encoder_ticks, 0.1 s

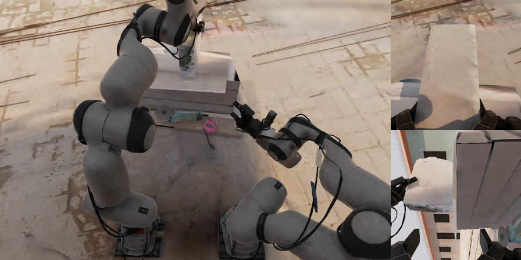R joints 46 -51 -74 -166 95 144 -73, 448 -185 312, 74 67 0, 0 0 -100, 86. L joints -13 15 -5 -86 9 134 -18, 748 16 480, 56 -8 -82, -9 -100 4, 74. Camera -140 -28 1172, 48 1 -88, 2 -100 0
2568,1469,1210,156,3127,3685,1213,86,1901,2216,1987,1070,2151,3576,1843,74

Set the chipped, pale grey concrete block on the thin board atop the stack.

2567,1468,1213,155,3127,3686,1215,50,1901,2202,1987,1056,2152,3565,1844,89
